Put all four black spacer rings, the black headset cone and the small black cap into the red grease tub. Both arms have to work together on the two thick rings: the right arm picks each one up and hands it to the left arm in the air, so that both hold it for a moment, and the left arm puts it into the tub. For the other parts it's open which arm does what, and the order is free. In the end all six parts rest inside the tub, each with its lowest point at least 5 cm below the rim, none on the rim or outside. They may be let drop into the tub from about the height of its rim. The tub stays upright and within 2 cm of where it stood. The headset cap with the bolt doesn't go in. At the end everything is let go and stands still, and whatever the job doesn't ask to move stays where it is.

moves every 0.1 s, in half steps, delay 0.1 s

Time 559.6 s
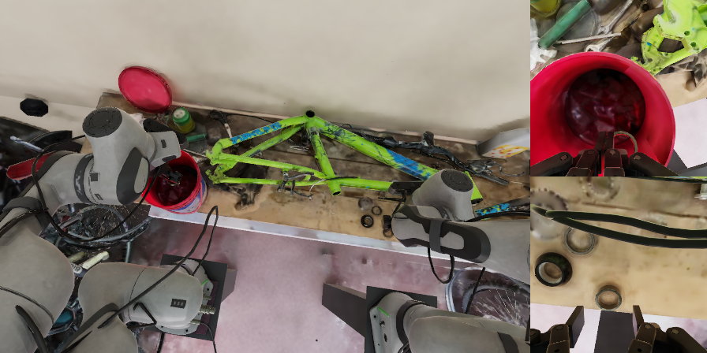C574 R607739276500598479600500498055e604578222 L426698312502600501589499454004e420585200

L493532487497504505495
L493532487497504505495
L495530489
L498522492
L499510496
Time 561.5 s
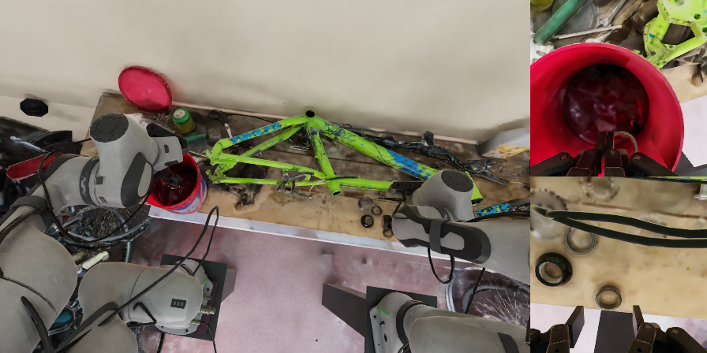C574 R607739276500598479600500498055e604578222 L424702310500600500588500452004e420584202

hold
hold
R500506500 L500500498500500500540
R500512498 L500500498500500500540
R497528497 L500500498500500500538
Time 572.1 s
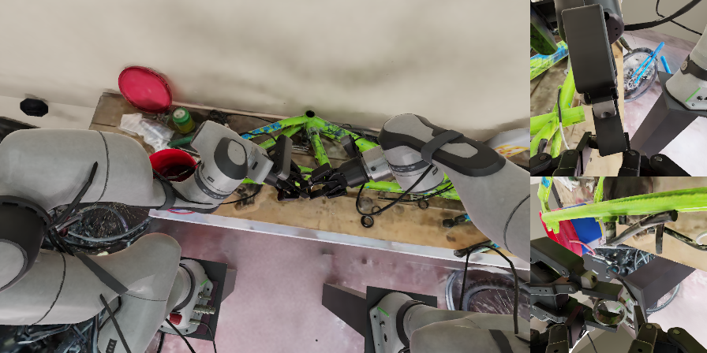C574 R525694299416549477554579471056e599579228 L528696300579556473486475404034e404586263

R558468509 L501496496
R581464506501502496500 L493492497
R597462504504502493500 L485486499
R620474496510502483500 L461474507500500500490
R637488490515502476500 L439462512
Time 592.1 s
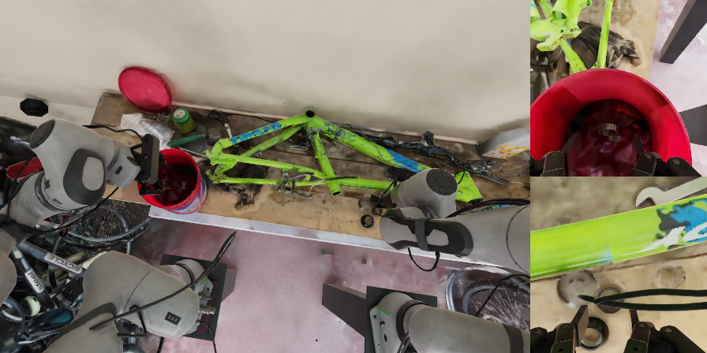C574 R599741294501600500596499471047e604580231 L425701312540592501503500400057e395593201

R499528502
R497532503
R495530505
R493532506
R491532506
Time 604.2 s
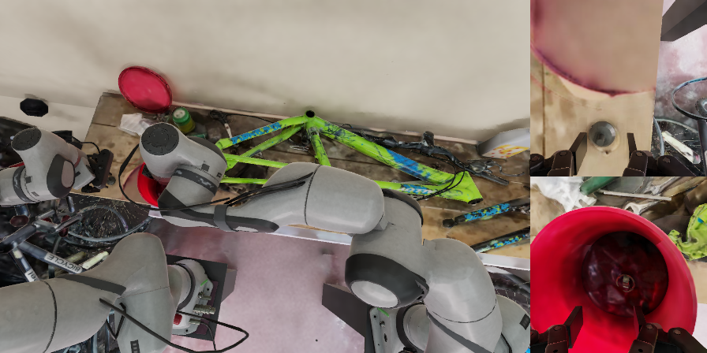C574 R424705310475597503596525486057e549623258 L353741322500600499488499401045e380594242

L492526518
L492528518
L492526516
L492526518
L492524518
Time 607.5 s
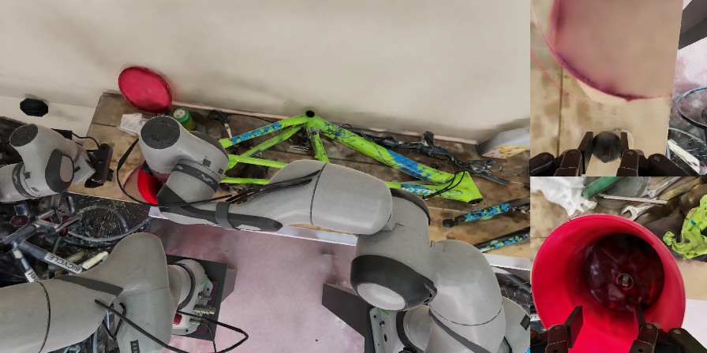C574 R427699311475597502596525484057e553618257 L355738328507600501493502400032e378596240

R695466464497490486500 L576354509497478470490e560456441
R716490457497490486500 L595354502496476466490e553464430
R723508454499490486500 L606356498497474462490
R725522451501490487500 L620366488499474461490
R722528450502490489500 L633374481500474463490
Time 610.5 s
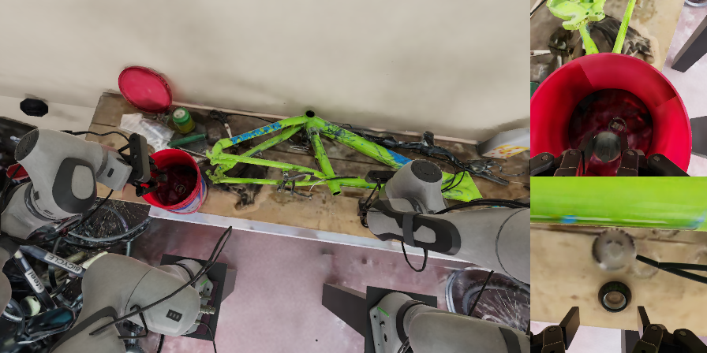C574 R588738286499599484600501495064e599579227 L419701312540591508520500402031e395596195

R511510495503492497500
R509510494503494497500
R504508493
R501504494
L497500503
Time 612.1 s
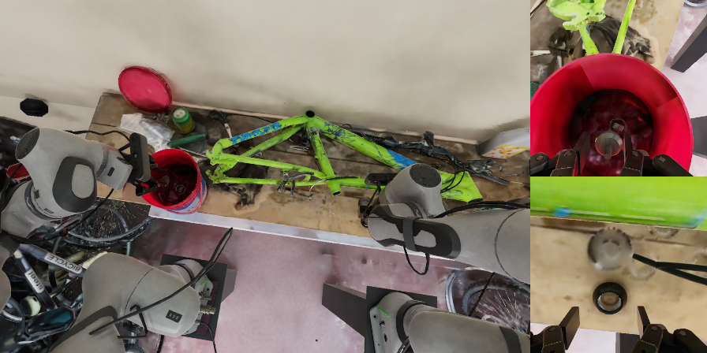C574 R589740286501599487600499499064e600579228 L419701313540591507519499402043e395596195

R500548490 L492490500500500500508
R497554488 L484482502
R498548492497502503492 L460466505
R499538494497502503492 L440452508
R500526498497502503494 L407436516
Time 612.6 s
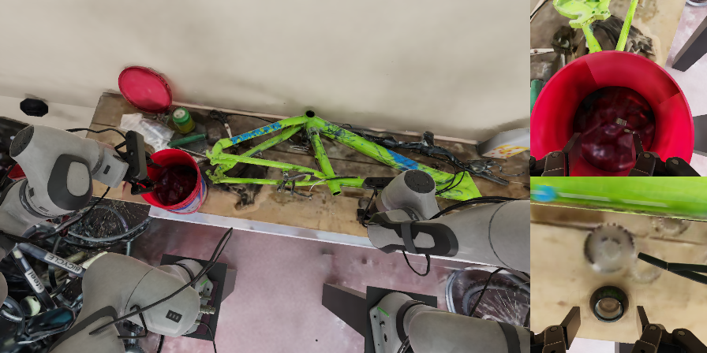C574 R589746284501599487600499499059e602581234 L416699314539592507520499402055e395596196

R500516502 L383426519
R501510506 L360418525
R501508506 L350416527
R501508506 L347416532500506498500
R501508504 L348416536498506499500
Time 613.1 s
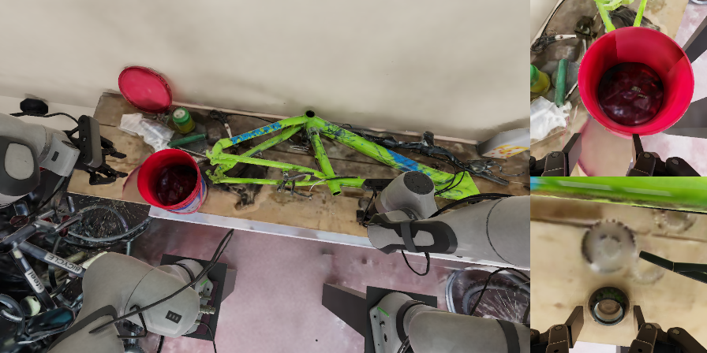C574 R589747284500599486600499498056e602582237 L393685318539592509522500402055e393596197

R499506502 L368424533498506499500
R499504502 L388432530497506497500e478480571
R498502500500498500460 L429450521497506497500e484484555
R498500500500498500460 L460466514499506494500
R498498499500498500460 L487480505499506494500
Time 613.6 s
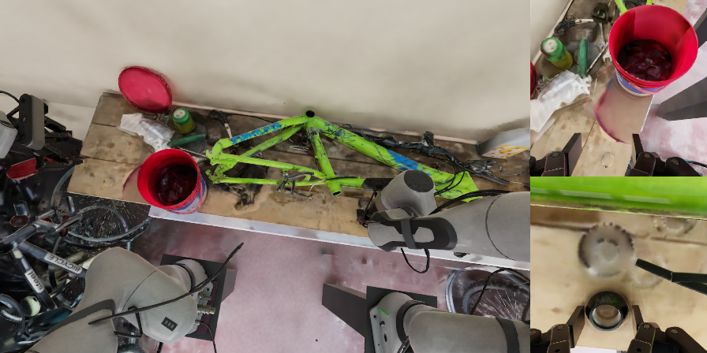C574 R589749284500599486600500498049e603583239 L370674323537592508522500402055e389594206

R498496499500500500460 L500488498500506492500
R498484500500500500460 L505492497500506492500
R497472503500500500460 L507494496500504492500
R485442508502500501460 L507494496502504491500
R475412508 L507492496502504491500
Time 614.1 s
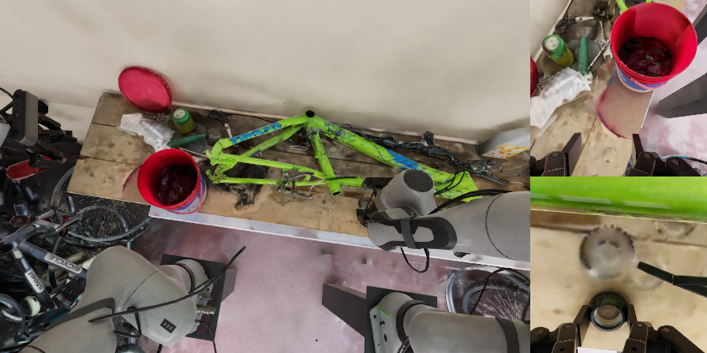C574 R589748285499599486600500498043e602582238 L368673324537593507521499402055e388593209

R449382512500498502490 L505494497501504494500
R431362512502498501490 L503496497
R403356515503496503490
R383358511505496505490
R367368511504498507490
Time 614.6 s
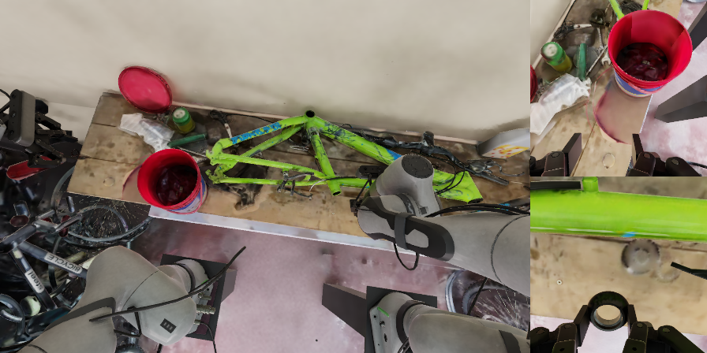C574 R577731290497599488600502498043e597578222 L369672324540591507519499402055e388593209

R356380509504500507490
R346394509502502508490
R340404509500502508490
R332416511498502509490
R328422512498504511490
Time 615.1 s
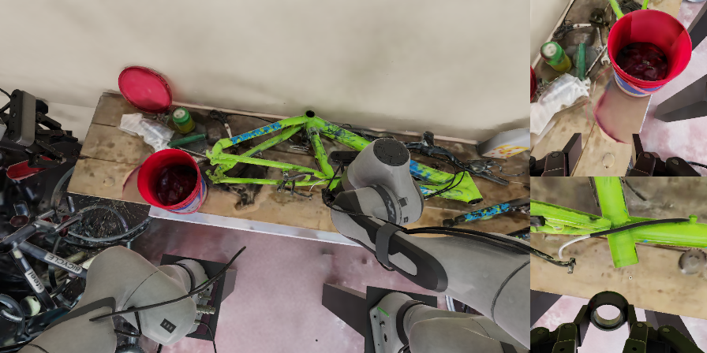C574 R549711295494600493600506501043e593577210 L369672324540591507519499402055e389593209

R322432513496504511490
R316440514495504512490
R315450517492502510490
R318456520494500508490
R317464525494500508490
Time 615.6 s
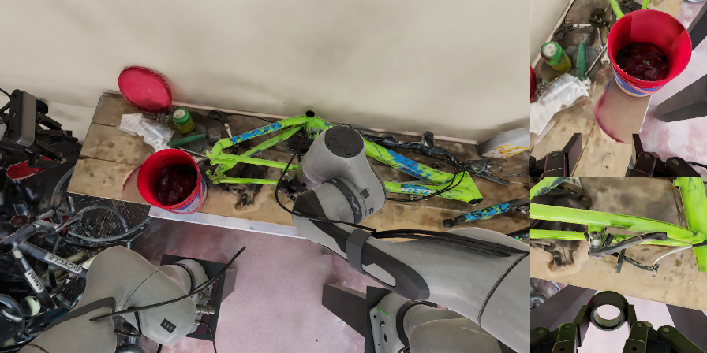C574 R516697299487599497599513500043e590578216 L369672324540591507519499402055e389593209

R315468525494500508490
R313474525494500508490
R313478525491500506490
R313482525491502506490
R313486527493502506490
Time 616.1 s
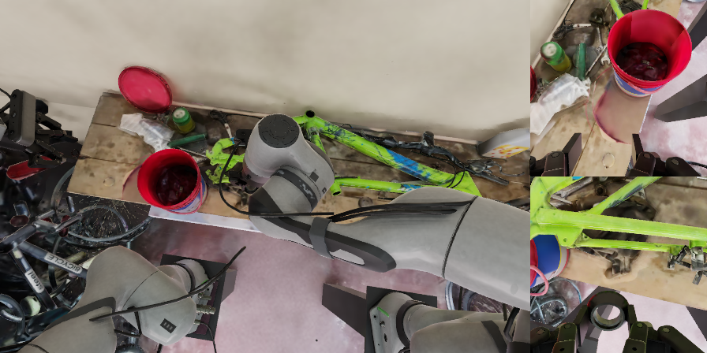C574 R483691303482598499598518502043e584584235 L369672324540591506519499402055e389593209

R312494530495502505490
R312500532495502505490
R313512534495502505490
R317520535495502505490
R336538536497502505490
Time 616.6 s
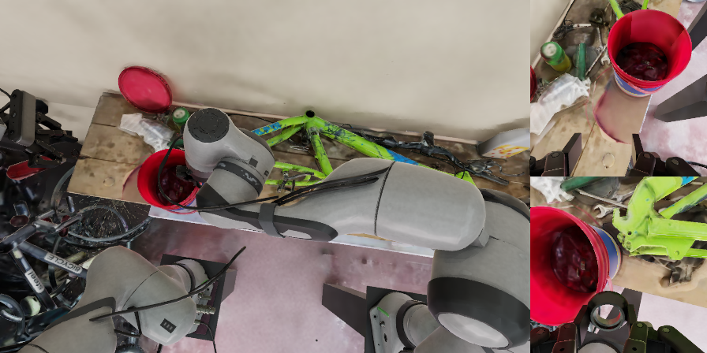C574 R449691307477597500597523502043e569599252 L369672324540591507519499402055e389593209

R354552534
R392558531497502503490
R422556528
R456536525
R481516523
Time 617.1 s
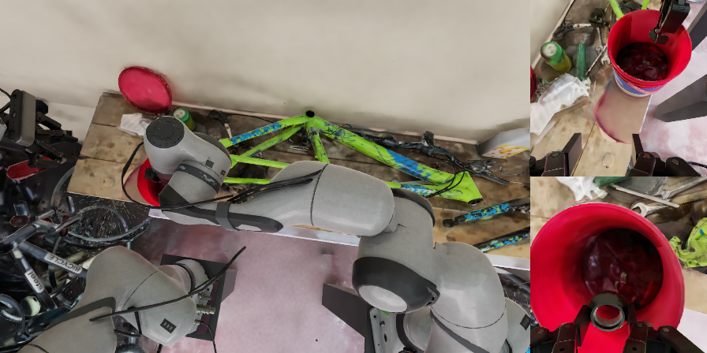C574 R426703309474597500597526503043e551619257 L369672324540591506519499402055e389593209

R494496518
R501484514
R506480509
R508480506
R507482504
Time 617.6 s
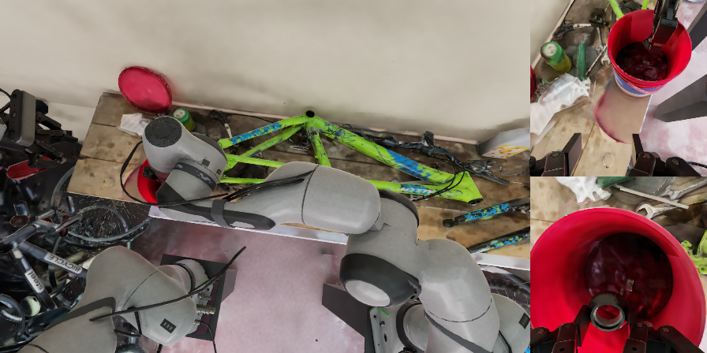C574 R423706311473596500596527502043e548625258 L369672324540591507519499402055e389593209

R509484504
R507486504
R505490503
R504496499
hold
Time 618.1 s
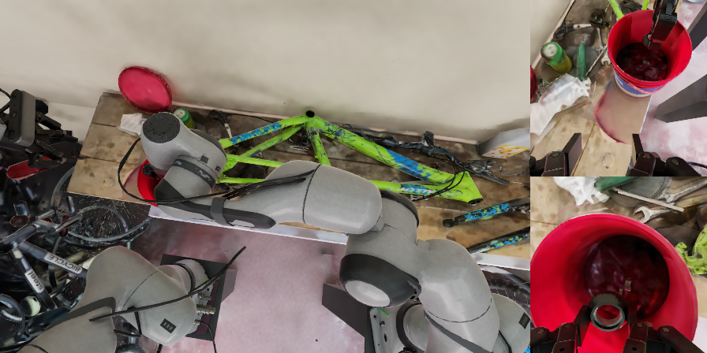C574 R424704312475597499597525501043e548625258 L369672324540591507519499402055e388593209

hold
hold
hold
hold
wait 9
R500496500500500502525
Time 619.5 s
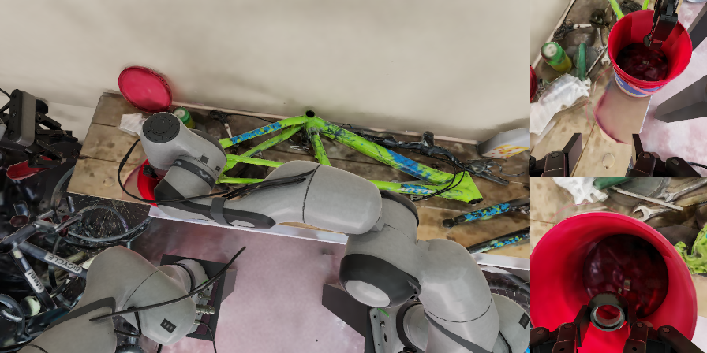C574 R425704312475597499597525501043e548625258 L369672324540591507519499402055e388593209

R500496502500500502525
R500496502502500501525
R500496502502500501519
R506486501502500501510
R512476499
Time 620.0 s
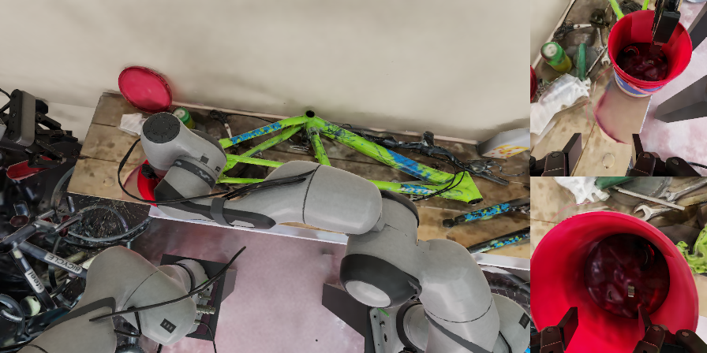C574 R424704311475597499597525502068e549624258 L369672324540591507519499402055e388593209

R529450491
R543426482
R565404470
R583388462
R587396461
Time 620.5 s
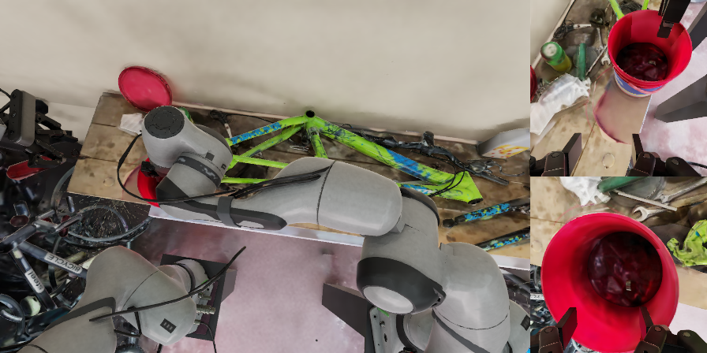C574 R429693310473596499596527501068e554616256 L369672324540591507519499402055e388593209

R586410463
R565444472
R546470479
R525490486
R510500491
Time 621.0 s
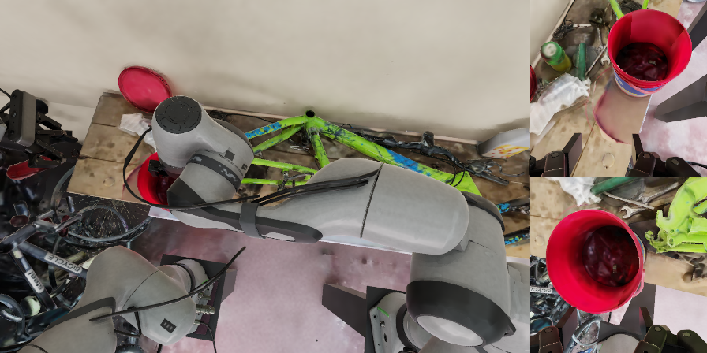C574 R440678305474597500597526501068e564601251 L369672324540591507519499402055e388593209

hold
R496498499
R494494501
R494492501
R496494501
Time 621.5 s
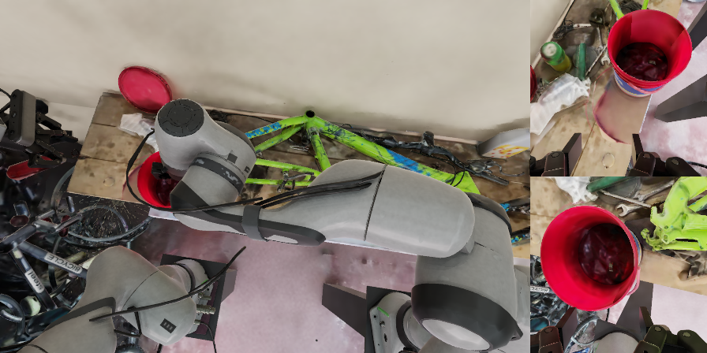C574 R441679304475597500597525502068e565599250 L369672324540591507519499402055e388593209

R496496501
R497498503
R499498502
hold
hold
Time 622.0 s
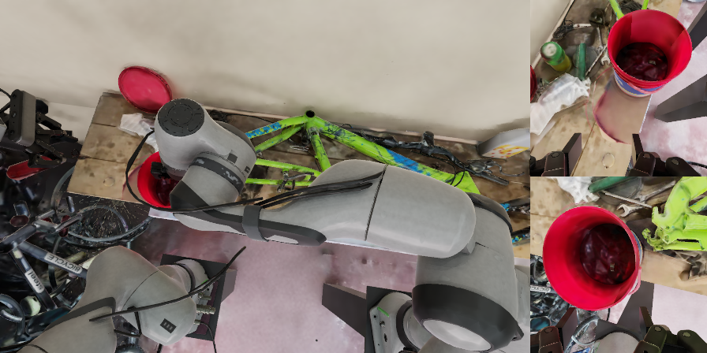C574 R441679304474597500597526502068e566599250 L369672324540591507519499402055e388593209

hold
hold
hold
hold
hold
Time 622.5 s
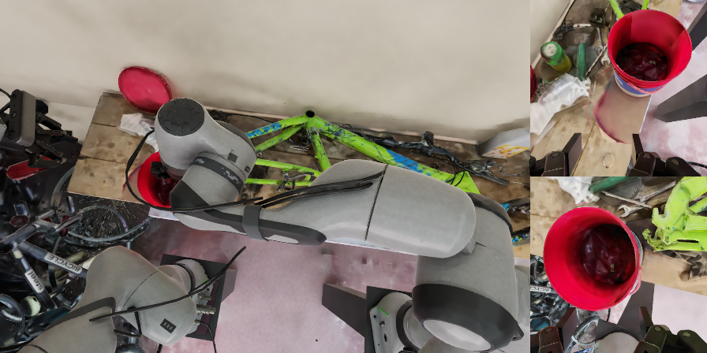C574 R441678304474597500597526502068e566599250 L369672324540591507519499402055e388593209

hold
hold
hold
hold
hold
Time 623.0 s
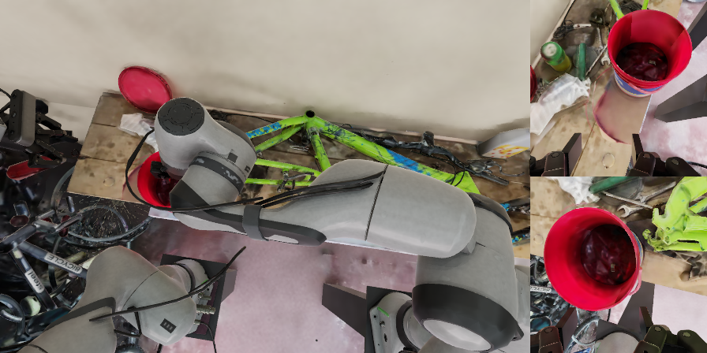C574 R441678304474597500597526502068e566599250 L369672324540591507519499402055e388593209

done
